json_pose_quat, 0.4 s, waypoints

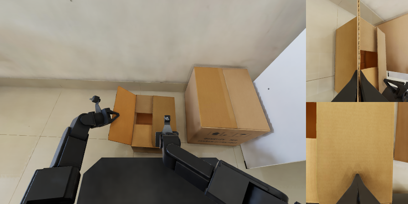R 410 -35 182, 40 2 -92, 0 -100 -3, 0. L 501 205 243, 47 -61 -64, -2 -73 68, 3. Base. Camera 219 26 863, 50 0 -87, 0 -100 0
{"right": {"position": [0.410, -0.035, 0.182], "rotation": [0.013, -0.979, 0.004, -0.203], "gripper": 0.000}, "left": {"position": [0.501, 0.205, 0.243], "rotation": [0.357, 0.902, 0.079, 0.230], "gripper": 0.003}, "base": [0.000, 0.000, 0.000]}

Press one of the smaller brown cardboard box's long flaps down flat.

{"right": {"position": [0.482, -0.062, 0.184], "rotation": [0.013, -0.978, 0.003, -0.208]}, "left": {"position": [0.574, 0.174, 0.246], "rotation": [0.360, 0.899, 0.079, 0.236], "gripper": 0.000}}
